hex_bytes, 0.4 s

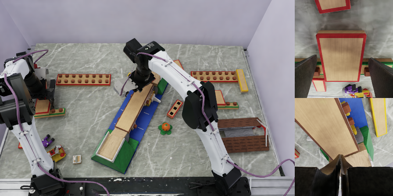R 10 852 593, -17 98 7, -68 -17 71, 0. L -435 950 541, 2 100 4, 99 -3 13, 86. Camera 974, 3 85 52, 100 -3 0

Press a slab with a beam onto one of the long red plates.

800800800800800800FFF8008018087FE8077FE7A8
